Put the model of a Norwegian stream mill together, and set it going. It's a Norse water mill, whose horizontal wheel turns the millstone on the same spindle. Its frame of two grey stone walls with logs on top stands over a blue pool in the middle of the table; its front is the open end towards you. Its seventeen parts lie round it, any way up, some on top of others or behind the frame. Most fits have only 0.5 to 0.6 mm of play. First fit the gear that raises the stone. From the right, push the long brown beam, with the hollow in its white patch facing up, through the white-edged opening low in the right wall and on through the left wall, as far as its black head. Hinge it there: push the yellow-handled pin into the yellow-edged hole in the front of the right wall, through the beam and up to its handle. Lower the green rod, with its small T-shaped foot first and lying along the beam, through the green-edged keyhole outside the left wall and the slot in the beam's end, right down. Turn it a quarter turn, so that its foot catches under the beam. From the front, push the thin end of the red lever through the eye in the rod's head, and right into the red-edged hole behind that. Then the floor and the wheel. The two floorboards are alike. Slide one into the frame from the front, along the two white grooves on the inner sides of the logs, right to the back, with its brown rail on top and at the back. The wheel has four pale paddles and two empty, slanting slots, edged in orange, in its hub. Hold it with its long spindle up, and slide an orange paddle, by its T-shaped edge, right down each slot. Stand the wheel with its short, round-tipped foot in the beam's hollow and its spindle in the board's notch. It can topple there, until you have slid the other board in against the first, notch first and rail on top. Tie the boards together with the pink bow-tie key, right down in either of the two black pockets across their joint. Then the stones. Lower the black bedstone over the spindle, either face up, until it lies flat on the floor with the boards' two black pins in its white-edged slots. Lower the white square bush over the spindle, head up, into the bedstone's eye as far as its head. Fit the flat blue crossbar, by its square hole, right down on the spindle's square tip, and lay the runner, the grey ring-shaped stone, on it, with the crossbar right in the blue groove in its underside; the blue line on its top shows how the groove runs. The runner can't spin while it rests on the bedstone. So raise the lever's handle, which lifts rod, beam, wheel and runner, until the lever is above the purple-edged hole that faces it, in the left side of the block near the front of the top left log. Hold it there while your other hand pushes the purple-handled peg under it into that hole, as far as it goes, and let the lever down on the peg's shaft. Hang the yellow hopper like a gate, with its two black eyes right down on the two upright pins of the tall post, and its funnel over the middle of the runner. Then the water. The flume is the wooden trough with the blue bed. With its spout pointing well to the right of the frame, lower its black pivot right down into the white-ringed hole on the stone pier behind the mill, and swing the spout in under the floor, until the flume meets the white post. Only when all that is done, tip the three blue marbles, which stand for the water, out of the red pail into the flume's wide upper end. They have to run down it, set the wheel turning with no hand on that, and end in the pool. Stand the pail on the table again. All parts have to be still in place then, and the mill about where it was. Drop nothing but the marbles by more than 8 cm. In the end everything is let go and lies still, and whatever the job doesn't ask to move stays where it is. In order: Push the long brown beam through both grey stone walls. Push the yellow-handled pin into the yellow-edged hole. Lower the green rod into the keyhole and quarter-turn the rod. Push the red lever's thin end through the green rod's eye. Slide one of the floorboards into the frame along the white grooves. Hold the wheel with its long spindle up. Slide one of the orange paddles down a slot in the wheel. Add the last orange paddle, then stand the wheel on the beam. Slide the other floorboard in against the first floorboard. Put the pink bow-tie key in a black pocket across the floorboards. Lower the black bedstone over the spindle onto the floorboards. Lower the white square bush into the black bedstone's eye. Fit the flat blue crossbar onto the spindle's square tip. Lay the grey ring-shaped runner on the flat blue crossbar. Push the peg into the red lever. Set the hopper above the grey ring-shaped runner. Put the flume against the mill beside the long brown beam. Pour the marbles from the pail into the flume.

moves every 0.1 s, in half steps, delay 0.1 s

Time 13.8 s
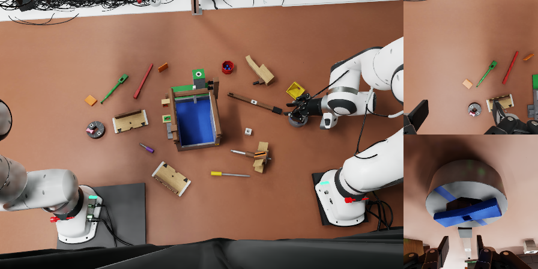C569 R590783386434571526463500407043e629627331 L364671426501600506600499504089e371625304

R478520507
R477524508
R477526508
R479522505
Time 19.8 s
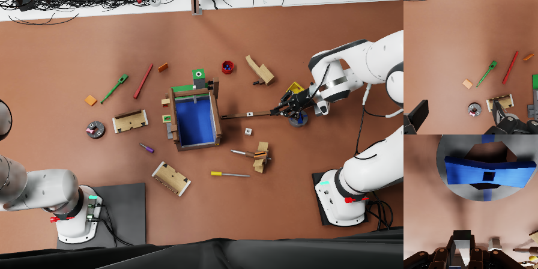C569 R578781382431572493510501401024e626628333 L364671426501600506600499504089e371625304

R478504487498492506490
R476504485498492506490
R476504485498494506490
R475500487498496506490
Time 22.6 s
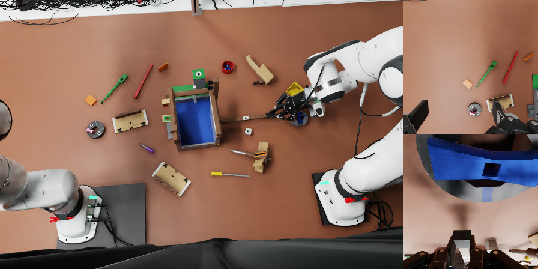C569 R574783379429570490514500401024e624630336 L364671426501600506600499504089e371625304

R493502503
R493502503
R493502503
R493502503
R495502504
R497504505
R498504503
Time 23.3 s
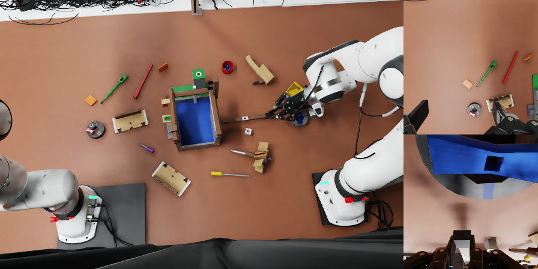C569 R573783379429570490515500401024e624630336 L364671426501600506600499504089e371625304

R500504503
R500506500
R500506500
R500506500
R502504501
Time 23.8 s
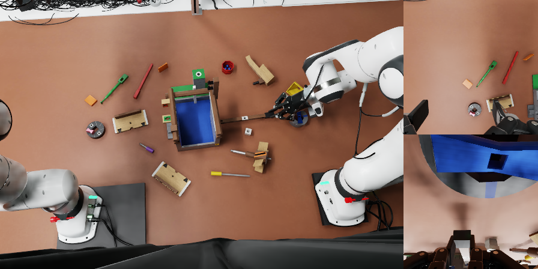C569 R573783379429570490515501401024e624630337 L364671426501600506600499504089e371625304

hold
hold
hold
hold
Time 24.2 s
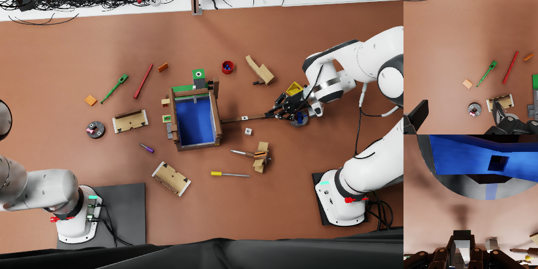C569 R573784380429570490515500401024e624631337 L364671426501600506600499504089e371625304

R498500499
R497500498
R494500498
R492500497
R491500499
R491500499
R487500498
R484500498
R484500498
R484500498
R484500498
R484500498
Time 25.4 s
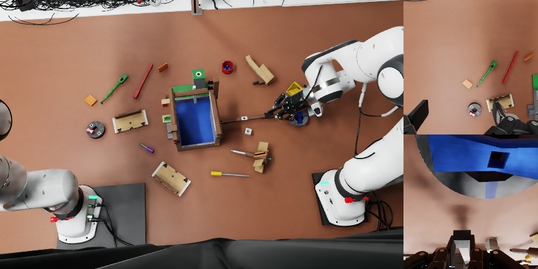C569 R572784379429570489515500401024e624631337 L364671426501600506600499504089e371625304

R484498498
R484498498
R485496497
R485496497
R485496497
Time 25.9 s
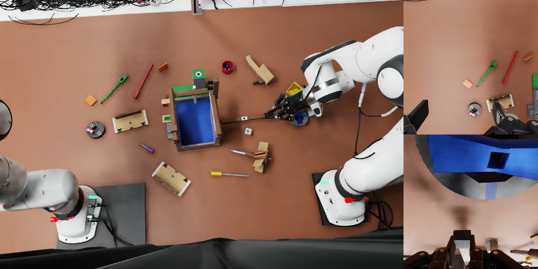C569 R572784379430571490514500401024e624631337 L364671426501600506600499504089e371625304

R485496497
R485496497
R485496497
R485496497
R487496498
R491496499
R494498498
R498498499
R504498501
R510500500500500500490
R510500500
R510500500
R510500500
R510500500
R510500500
R510500500
R510500500
R510500500
R508500499
R505500496
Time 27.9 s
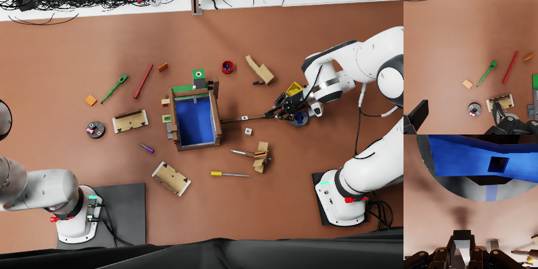C569 R573784380430571490513500401024e624631337 L364671426501600506600499504089e371625304

R503500495
R501498496
hold
hold
